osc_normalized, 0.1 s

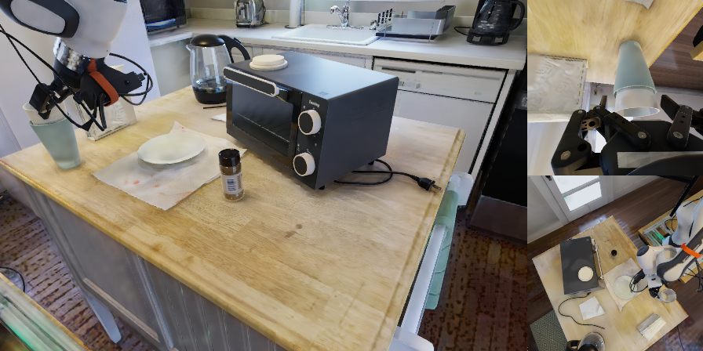R 362 218 151, -11 69 -71, -99 -16 -1, 88. Camera 14 -558 405, 70 46 -54, 53 -85 -4

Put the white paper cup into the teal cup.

[0.009, -0.049, 0.103, 0.000, 0.000, 0.000, -1.00]
